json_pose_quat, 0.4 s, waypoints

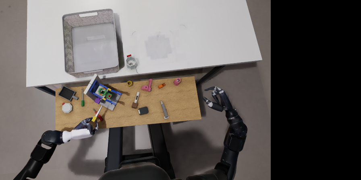R 335 -362 185, 29 91 31, 86 -39 34, 28, tips -55 89 160, -59 137 172, -48 91 112, -66 101 104, -85 106 97. L 314 175 69, 76 -58 -29, -61 -79 0, 15, tips -5 98 162, -6 142 168, 13 109 112, 26 107 111, 47 108 113. Camera 208 -24 1061, 22 -3 -97, -16 -99 -1
{"right": {"position": [0.335, -0.362, 0.185], "rotation": [0.351, -0.402, -0.427, -0.731], "gripper": 0.028, "thumb": [-0.055, 0.089, 0.160], "index": [-0.059, 0.137, 0.172], "middle": [-0.048, 0.091, 0.112], "ring": [-0.066, 0.101, 0.104], "little": [-0.085, 0.106, 0.097]}, "left": {"position": [0.314, 0.175, 0.069], "rotation": [0.191, 0.760, -0.259, 0.564], "gripper": 0.015, "thumb": [-0.005, 0.098, 0.162], "index": [-0.006, 0.142, 0.168], "middle": [0.013, 0.109, 0.112], "ring": [0.026, 0.107, 0.111], "little": [0.047, 0.108, 0.113]}}

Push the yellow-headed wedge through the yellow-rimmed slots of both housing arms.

{"right": {"position": [0.335, -0.362, 0.186], "gripper": 0.033, "thumb": [-0.054, 0.090, 0.160], "index": [-0.059, 0.136, 0.172]}, "left": {"position": [0.323, 0.174, 0.071], "rotation": [0.186, 0.761, -0.257, 0.567], "gripper": 0.000}}
